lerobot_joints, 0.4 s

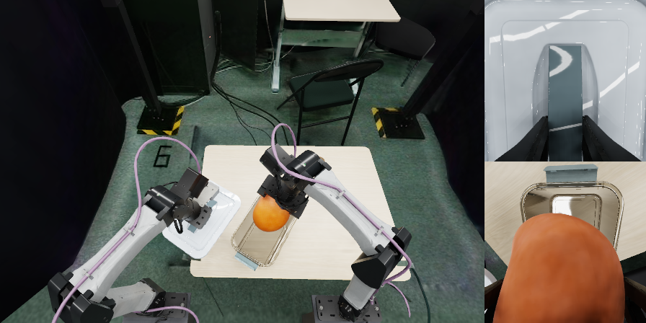R joints 42 103 111 -89 0 73, 261 -77 260, 12 11 -99, -51 -84 -15, 86. L joints -32 74 72 -67 0 0, 238 161 223, 30 -19 -93, -53 -85 0, 24. Camera -80 29 969, 57 1 -82, 2 -100 0
{"right_j1.pos": 41.5, "right_j2.pos": 102.5, "right_j3.pos": 110.9, "right_j4.pos": -89.1, "right_j5.pos": 0.0, "right_j6.pos": 73.2, "right_grip.pos": 96, "left_j1.pos": -32.2, "left_j2.pos": 74.2, "left_j3.pos": 71.6, "left_j4.pos": -66.7, "left_j5.pos": 0.0, "left_j6.pos": -0.3, "left_grip.pos": 26}

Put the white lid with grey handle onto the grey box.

{"right_j1.pos": 45.2, "right_j2.pos": 108.2, "right_j3.pos": 107.0, "right_j4.pos": -87.1, "right_j5.pos": 0.1, "right_j6.pos": 76.1, "right_grip.pos": 52, "left_j1.pos": -32.2, "left_j2.pos": 74.2, "left_j3.pos": 71.6, "left_j4.pos": -66.7, "left_j5.pos": 0.0, "left_j6.pos": -0.3, "left_grip.pos": 0}
